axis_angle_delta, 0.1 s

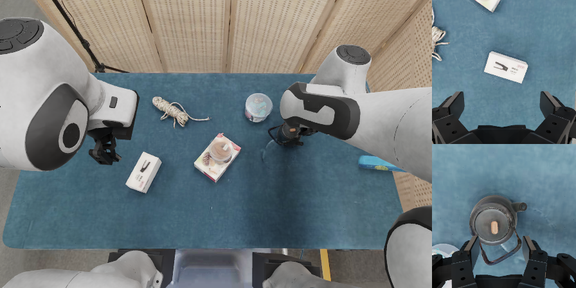R 501 -262 143, 0 0 -100, -99 -14 0, 50. L 335 244 325, 2 0 -100, -100 1 -2, 85. Camera 136 4 851, 36 2 -93, 6 -100 1

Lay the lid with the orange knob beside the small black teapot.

right position: 0.4 0.0 -0.8; rotation: 0.70 -0.47 0.54 0.2; gripper: 5.0
